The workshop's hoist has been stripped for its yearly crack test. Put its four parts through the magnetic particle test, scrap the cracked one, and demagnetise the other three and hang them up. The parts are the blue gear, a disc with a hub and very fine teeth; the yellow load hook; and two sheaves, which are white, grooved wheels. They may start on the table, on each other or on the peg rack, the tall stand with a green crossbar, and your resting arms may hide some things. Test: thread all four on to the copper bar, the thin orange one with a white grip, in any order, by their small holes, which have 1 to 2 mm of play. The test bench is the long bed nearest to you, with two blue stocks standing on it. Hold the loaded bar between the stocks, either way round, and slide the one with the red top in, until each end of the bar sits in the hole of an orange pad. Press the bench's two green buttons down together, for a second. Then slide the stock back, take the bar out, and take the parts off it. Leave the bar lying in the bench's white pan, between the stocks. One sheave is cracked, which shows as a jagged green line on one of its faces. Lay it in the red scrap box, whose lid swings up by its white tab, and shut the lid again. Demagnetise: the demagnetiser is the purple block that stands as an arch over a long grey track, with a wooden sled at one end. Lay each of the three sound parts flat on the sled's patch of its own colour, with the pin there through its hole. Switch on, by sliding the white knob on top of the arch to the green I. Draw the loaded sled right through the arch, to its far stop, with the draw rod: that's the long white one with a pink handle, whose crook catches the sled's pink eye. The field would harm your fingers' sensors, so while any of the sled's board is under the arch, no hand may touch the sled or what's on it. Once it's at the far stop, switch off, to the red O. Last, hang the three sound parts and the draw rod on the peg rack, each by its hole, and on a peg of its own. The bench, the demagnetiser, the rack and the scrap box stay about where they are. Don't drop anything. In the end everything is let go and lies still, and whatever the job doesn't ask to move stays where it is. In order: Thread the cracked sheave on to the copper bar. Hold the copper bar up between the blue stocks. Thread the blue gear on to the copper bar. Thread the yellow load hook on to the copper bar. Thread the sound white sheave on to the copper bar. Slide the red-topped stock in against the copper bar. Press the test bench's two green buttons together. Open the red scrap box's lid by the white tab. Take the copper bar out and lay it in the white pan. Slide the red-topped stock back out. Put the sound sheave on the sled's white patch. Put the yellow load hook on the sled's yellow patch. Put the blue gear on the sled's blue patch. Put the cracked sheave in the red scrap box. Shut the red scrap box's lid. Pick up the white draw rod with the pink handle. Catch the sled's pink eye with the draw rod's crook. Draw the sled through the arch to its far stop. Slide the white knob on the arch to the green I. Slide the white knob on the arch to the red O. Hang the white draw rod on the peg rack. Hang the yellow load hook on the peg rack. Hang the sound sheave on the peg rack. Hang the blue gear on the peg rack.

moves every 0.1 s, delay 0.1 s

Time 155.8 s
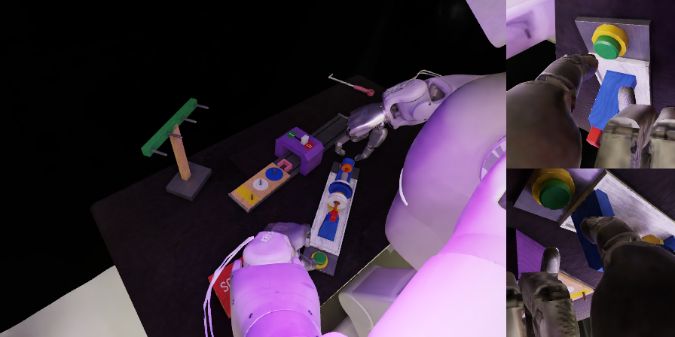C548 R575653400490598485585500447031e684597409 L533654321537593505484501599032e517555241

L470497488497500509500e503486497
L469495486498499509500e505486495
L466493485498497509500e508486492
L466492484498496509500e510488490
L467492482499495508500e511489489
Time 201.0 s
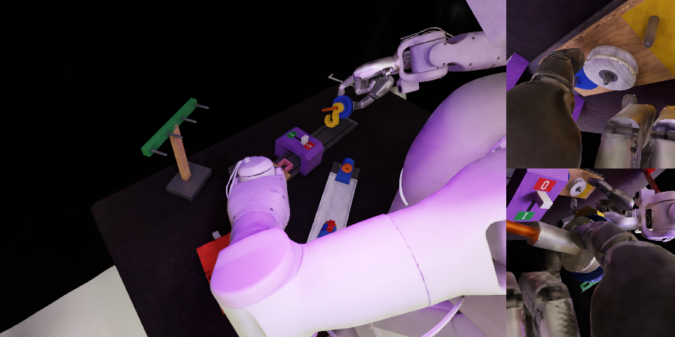C548 R569619415458582461559492420014e689575417 L507661381519596521429498571054e508583276

L499469500
L499482500
L499496500
hold
hold
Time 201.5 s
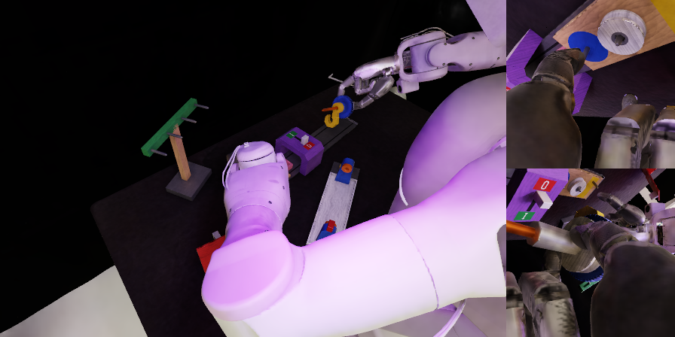C548 R569619415458582461559492420014e689575417 L506651381518596521429498570054e507578272

L509492504503499496500e501501497
L531471512511497486500e503504490
L549448517519494476500e506506482
L551434514521493472500e507505479
L541437507517494476500e507503480
L524458502511496485500e505502487
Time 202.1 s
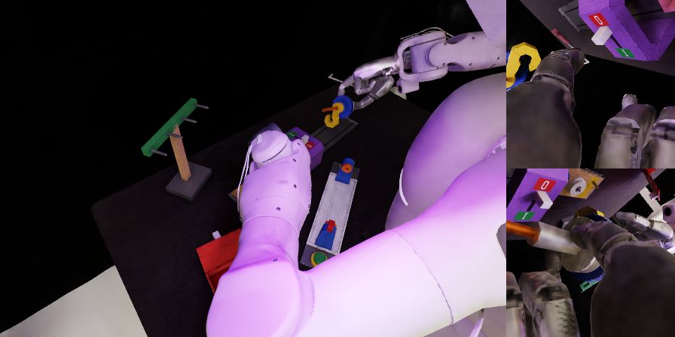C548 R569619415458582461559492420014e689575417 L529624388549571551424507564054e510580266

L508485500504498495500e502500495
L501498500
hold
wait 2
L506497502501500495500e502504500
L519489506504498484500e507516500
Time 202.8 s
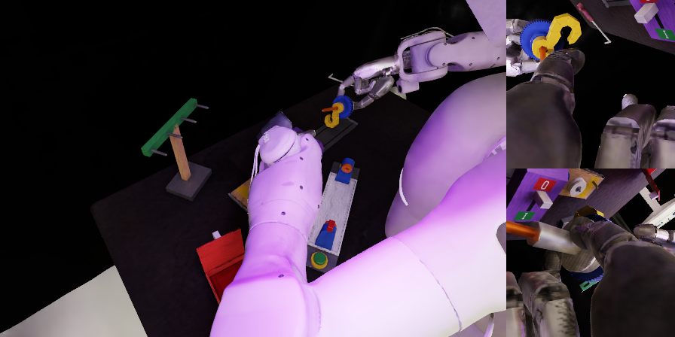C548 R569619415458582461559492420014e689575417 L531619388552566554423509563054e511582263

L529481509507495472500e514528499
L527477508508493467500e519533496
L518479504506492470500e521530494
L508487501504494480500e515519495
L502496500502498492500e506507498
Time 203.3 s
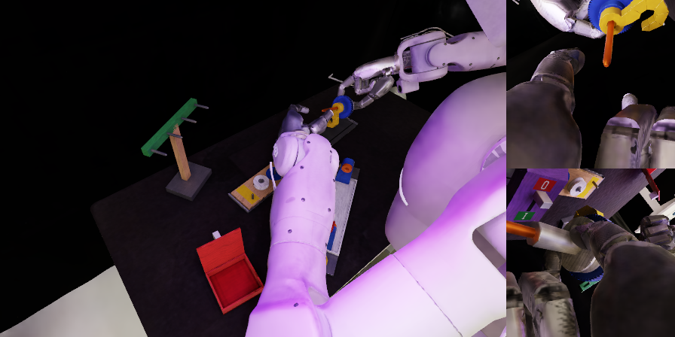C548 R569619415458582461559492420014e689575417 L542609392569526568429540557054e519595262

hold
hold
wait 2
L507504507e502506507
L521512519e506517521
L524512520501501499500e507518523
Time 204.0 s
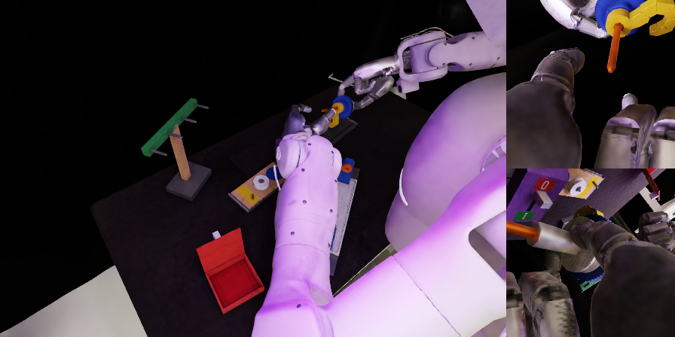C548 R569619415458582461559492420014e689575417 L547612396569524568429541557054e520598264

L512505510e503508511
L502500502
hold
hold
hold
L504502504498499498486
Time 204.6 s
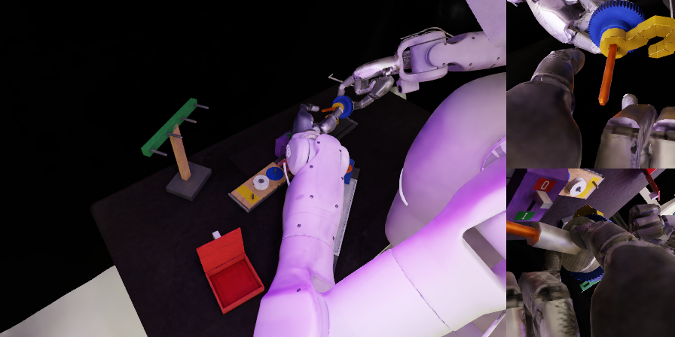C548 R569619415458582461559492420014e689575417 L550613398570523567430541559054e522602269

L508503508496498496486
L510503509496498496495
L507502506498498497500
L507502507498498497500
L509504508496499497500e495498513
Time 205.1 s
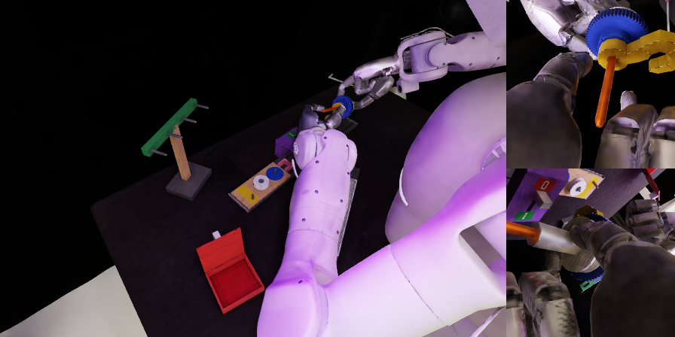C548 R569619415458582461559492420014e689575417 L554614402569522569431549554042e523604272

L506503506498499498500e492493510
L503502504
L504502504
L505502504
L505502504e495495507
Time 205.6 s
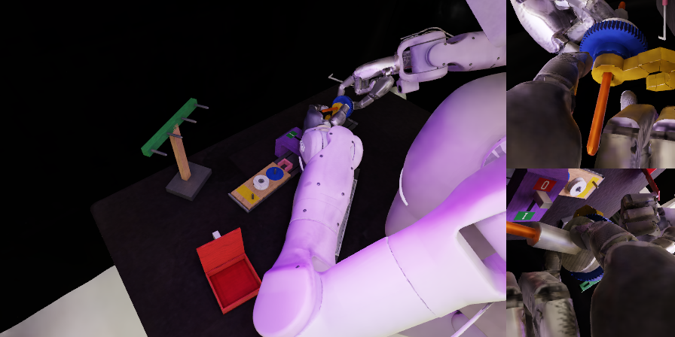C548 R569619415458582461559492420014e689575417 L557616404569522569432552552042e522604277

L502501503500500500460e494494505
L499499501500500500460
L499500500499500500478
L499500500500500500478
L500500500500500500478
